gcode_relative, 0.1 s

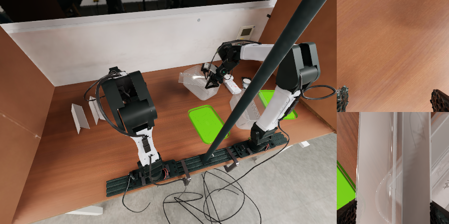R 376 -156 134, 25 40 -88, 85 -53 0, 58. L 364 255 107, 34 -32 -88, -68 -73 0, 76. Camera -168 234 667, 59 -16 -79, -26 -96 0

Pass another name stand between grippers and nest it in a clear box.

T1 G91 G1 X4.4 Y-5.4 Z-0.9 A0.1 B0.1 C-3.3 S54.4
T2 G91 G1 X3.2 Y10.5 Z-3.6 A0.1 B0.0 C3.9 S75.6
